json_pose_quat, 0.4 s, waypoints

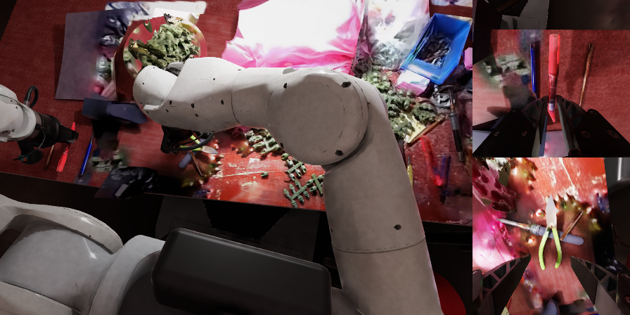R 301 212 69, 1 4 -100, -98 18 0, 67. L 221 510 51, 12 1 -99, -11 99 -1, 13. Camera 95 13 810, 24 6 -97, 25 -97 0
{"right": {"position": [0.301, 0.212, 0.069], "rotation": [0.016, -0.642, 0.766, 0.013], "gripper": 0.067}, "left": {"position": [0.221, 0.510, 0.051], "rotation": [0.061, -0.056, 0.997, 0.001], "gripper": 0.013}}

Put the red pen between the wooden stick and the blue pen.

{"right": {"position": [0.300, 0.210, 0.033], "rotation": [0.024, -0.638, 0.769, 0.023]}, "left": {"position": [0.222, 0.510, 0.024], "rotation": [0.062, -0.056, 0.997, 0.003], "gripper": 0.000}}
